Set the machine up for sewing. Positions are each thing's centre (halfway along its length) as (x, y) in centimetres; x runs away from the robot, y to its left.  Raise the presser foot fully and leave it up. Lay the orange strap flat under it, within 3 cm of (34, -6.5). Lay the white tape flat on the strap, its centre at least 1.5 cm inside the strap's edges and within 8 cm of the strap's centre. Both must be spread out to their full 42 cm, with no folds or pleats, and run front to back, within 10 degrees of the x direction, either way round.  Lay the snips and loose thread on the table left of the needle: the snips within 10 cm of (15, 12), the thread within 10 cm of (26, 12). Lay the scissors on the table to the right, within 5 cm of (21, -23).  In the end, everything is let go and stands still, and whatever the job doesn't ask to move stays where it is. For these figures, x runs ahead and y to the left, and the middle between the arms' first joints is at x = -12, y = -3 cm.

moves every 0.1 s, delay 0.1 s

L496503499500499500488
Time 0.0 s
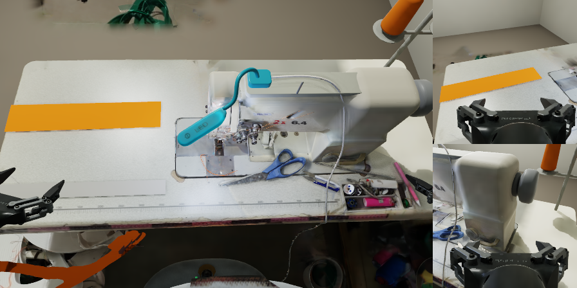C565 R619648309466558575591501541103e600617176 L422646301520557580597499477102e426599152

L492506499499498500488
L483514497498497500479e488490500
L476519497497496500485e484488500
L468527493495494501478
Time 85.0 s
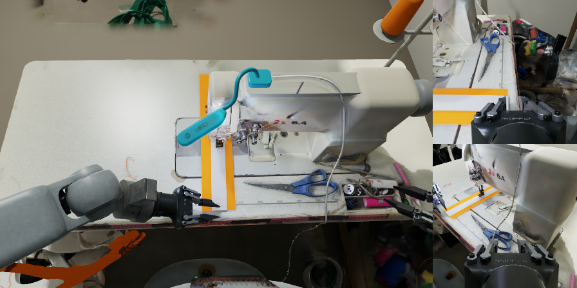C565 R598649292445562556571500570036e612594166 L511682288581558503504499400024e381604238

L491469480
L492472482
L495474484
L498480490
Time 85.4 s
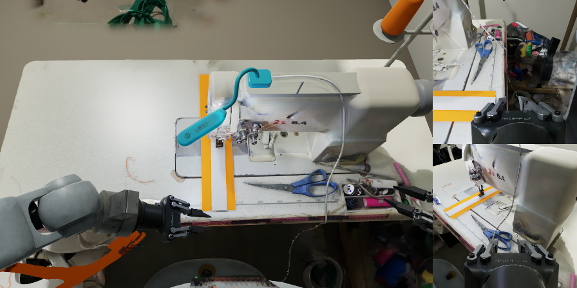C565 R598649292445562556571500570036e612594166 L506673280581558503504499400024e375594233

L500485494
L502489499
L503493501
L504494502
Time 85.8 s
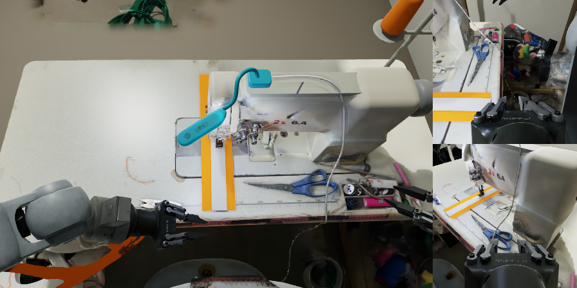C565 R598649292445562556571500570036e612594166 L505670277581558503504499400024e372589231

L503494503
L503494503
L503494503
L502496502
L501497501
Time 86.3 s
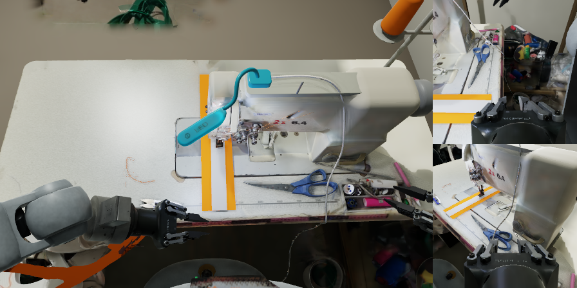C565 R598649292445562556571500570036e612594166 L505669277582557503504500400024e372589231

hold
Le501503496
Le501503496
hold
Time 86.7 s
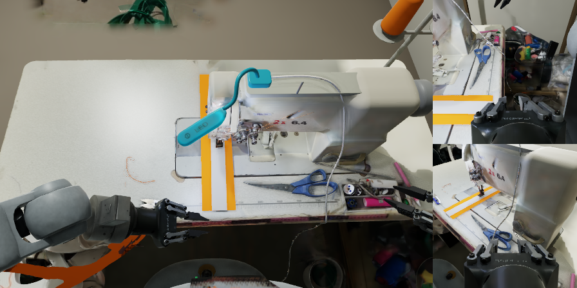C565 R598649292445562556571500570036e612594166 L505668278582557504504500400024e372589230

hold
hold
hold
hold
hold
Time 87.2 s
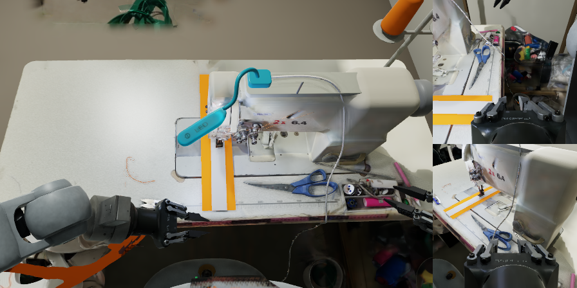C565 R598649292445562556571500570036e612594166 L505668278582557503504500400024e373590230

hold
hold
hold
hold
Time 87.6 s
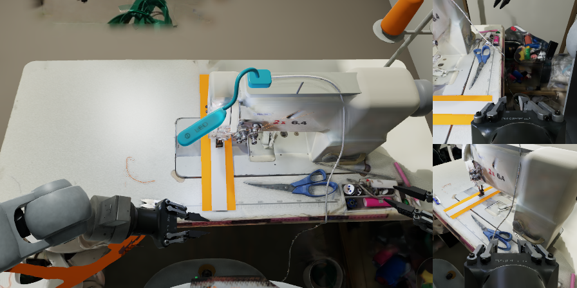C565 R598649292445562556571500570036e612594166 L505668278582557503504500400024e373590230

hold
hold
hold
